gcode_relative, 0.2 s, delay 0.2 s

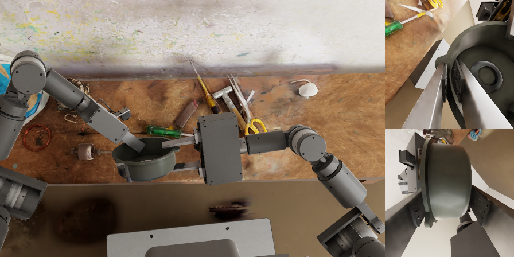R 325 28 300, -5 100 -1, -76 -5 -64, 50. L 373 105 264, -40 -61 -68, -59 -40 71, 9. Camera 76 0 1195, 33 -3 -94, -10 -100 0

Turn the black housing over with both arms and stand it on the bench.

T1 G91 G1 X6.2 Y-0.9 Z-4.1 A-0.1 B-5.6 C-1.2 S9.7
T2 G91 G1 X10.4 Y-1.4 Z0.8 A0.1 B-5.3 C-1.6 S0.0
